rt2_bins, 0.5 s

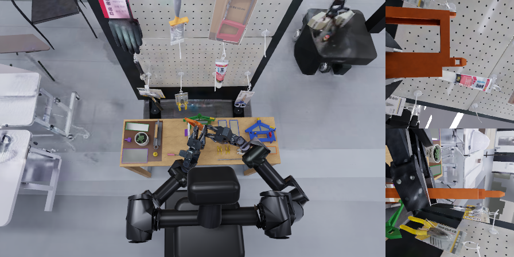R 415 -28 272, 44 85 -30, 90 -41 15, 25. L 422 -8 313, 86 -32 39, -44 -85 29, 30. Camera 63 48 1354, 32 -1 -95, -3 -100 0

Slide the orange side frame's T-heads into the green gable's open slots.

0 132 135 125 128 128 128 197 128 128 128 128 128 128 255
